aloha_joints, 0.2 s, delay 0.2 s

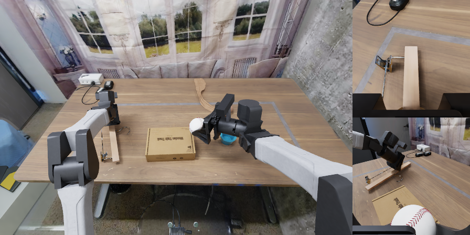R joints 9 101 65 14 -48 -13, 446 -56 169, 50 83 -25, 85 -52 -5, 70. L joints 7 140 114 -21 -17 -3, 589 372 29, 61 37 -70, 35 -92 -18, 25. Camera 38 18 670, 68 2 -73, 1 -100 -2
[0.125, 2.447, 1.992, -0.360, -0.294, -0.044, 0.33, 0.163, 1.768, 1.140, 0.246, -0.831, -0.235, 0.94]

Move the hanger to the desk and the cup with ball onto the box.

[0.123, 2.443, 1.971, -0.334, -0.294, -0.038, 0.18, 0.166, 1.739, 1.127, 0.282, -0.846, -0.238, 0.80]
